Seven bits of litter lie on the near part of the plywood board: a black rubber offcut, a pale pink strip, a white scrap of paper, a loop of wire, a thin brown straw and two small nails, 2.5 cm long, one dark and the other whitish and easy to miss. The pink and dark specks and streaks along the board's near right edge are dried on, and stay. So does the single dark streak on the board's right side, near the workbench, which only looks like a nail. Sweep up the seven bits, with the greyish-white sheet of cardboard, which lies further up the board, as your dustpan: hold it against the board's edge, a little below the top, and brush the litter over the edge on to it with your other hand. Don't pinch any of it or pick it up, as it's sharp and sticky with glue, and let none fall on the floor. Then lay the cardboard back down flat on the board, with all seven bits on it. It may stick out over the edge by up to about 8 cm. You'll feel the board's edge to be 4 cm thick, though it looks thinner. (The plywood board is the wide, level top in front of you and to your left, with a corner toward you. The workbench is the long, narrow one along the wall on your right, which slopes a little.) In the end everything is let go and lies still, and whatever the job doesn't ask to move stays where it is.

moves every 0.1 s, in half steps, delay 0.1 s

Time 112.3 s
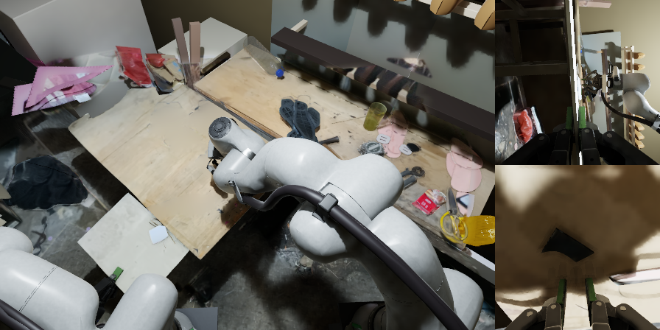C561 R491759392518597517431500572021e539630302 L385767300550495587497400496004e359659275

L525492517
L525492517
L525492517
L525492517
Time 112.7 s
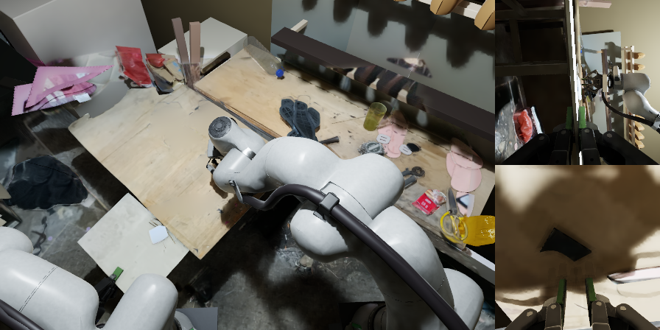C561 R491758393518597517431500573021e539630302 L385767300550495587497400496004e359659275

L525492517
R504506494500498498500 L525492517
R505514490 L525492517
R507522486 L525492517
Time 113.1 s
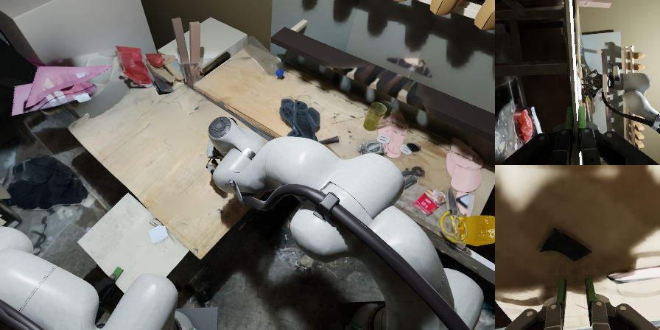C561 R491759392518597517431500573021e539630302 L385767300550495587497400496004e359659275

R509528481500498496500 L525492517
R509532479 L525492517
R507536480 L525492517
R501532480 L525492517
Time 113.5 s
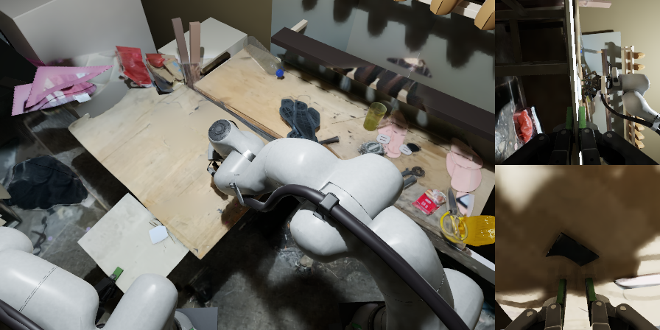C561 R492761390520597516431502572021e539630302 L385767300550495587497400496004e359659275

R493530480 L525492517
R489526479 L525492517
R485526475 L525492517
R478528465 L525492517
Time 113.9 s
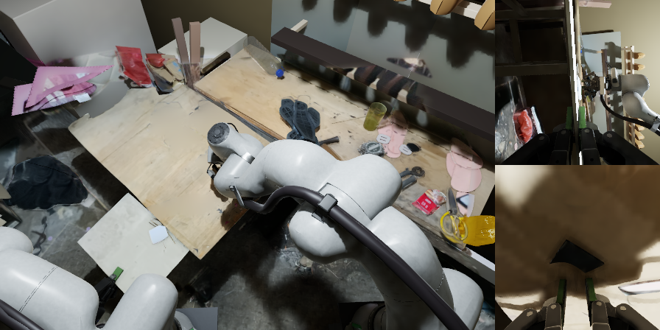C561 R491761389520596517431502573021e538631302 L385767300550495587497400496004e359659275

R472528457 L525492517
R467530450 L525492517
R465534444 L525492517
R458538434e473508475 L525492517
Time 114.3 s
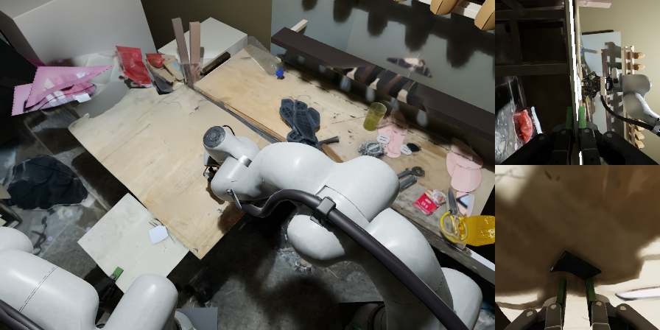C561 R488761387520596518431501573021e537630300 L385767300550495587497400496004e359659275

R450540425 L525492517
R452542424 L525492517
R458544428 L525492517
R462548432 L525492517
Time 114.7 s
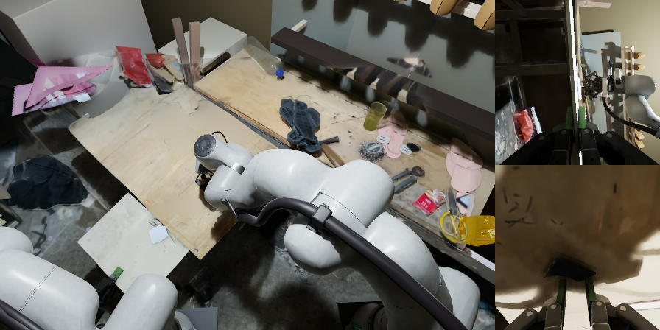C561 R480761380520596519430500572021e535630297 L385767300550495587497400496004e359659275

R462544432 L525492517
R460538428 L525492517
R452542420e469516476 L525492517
R443542413e464518470 L525492517
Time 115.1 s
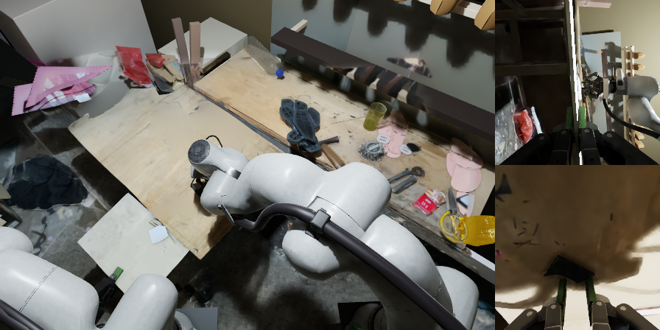C561 R477761378519596520430499571021e534630296 L385767300550495587497400496004e359659275

R435538407 L525492517
R424546394494504500500e456524464 L525492517
R416550386e450528459 L525492517
R425550400 L525492517
